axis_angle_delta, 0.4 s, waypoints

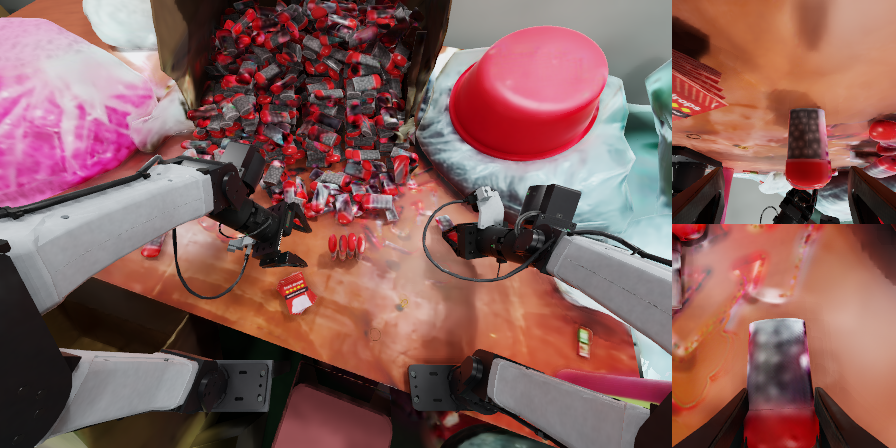R 292 -262 38, 53 27 -81, 20 -96 -19, 38. L 245 71 80, -8 -61 -79, 100 -7 -5, 74. Camera 54 1 555, 45 1 -89, 0 -100 0

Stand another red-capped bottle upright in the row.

right position: 0.1 3.9 2.9; rotation: 0.39 0.57 -0.72 38.6; gripper: 2.7
left position: 0.4 12.5 1.4; rotation: 0.42 -0.67 -0.61 41.1; gripper: 7.4
